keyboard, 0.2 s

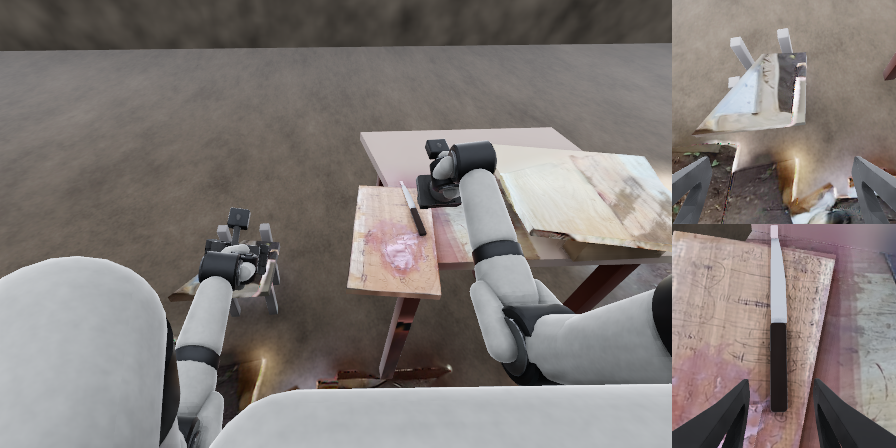R 222 516 584, -5 83 56, 99 0 10, 41. L -226 632 513, -12 69 72, 99 17 0, 89. Base. Camera 629, 1 72 70, 100 -1 0

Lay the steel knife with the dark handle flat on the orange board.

R> f3 s2
